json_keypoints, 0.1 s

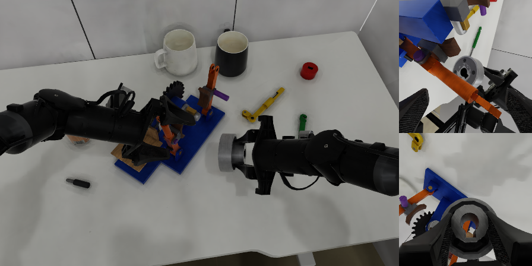R 307 -95 106, 46 45 -77, -88 12 -46, 42. L 325 36 162, 3 -85 -53, 19 -51 84, 98. Camera 24 15 687, 50 -4 -86, -8 -100 0
{"right": {"points": [251.4, -148.8, 198.0, 334.0, -98.8, 120.3, 279.7, -91.3, 91.9]}, "left": {"points": [321.2, 137.7, 225.2, 336.7, 5.6, 211.1, 313.7, 66.2, 112.4]}}

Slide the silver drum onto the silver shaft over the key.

{"right": {"points": [270.6, -143.3, 194.2, 331.3, -88.0, 106.2, 313.3, -81.7, 100.0]}, "left": {"points": [320.9, 137.6, 225.0, 335.8, 5.5, 211.2, 312.9, 65.7, 112.6]}}
